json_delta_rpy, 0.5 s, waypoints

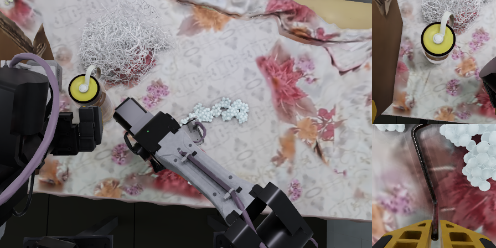R 245 4 51, 2 -5 -100, -92 -38 0, 5. L 271 173 321, 48 -1 -88, 1 -100 2, 94. Camera 155 3 851, 19 -7 -98, -2 -100 7

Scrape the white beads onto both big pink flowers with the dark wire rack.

{"right": {"position": {"x": -12.6, "y": 21.2, "z": 6.6}, "rotation": {"roll": 0.1, "pitch": 0.4, "yaw": -0.6}, "grip": 0.00}, "left": {"position": {"x": 0.0, "y": 0.0, "z": 0.1}}}
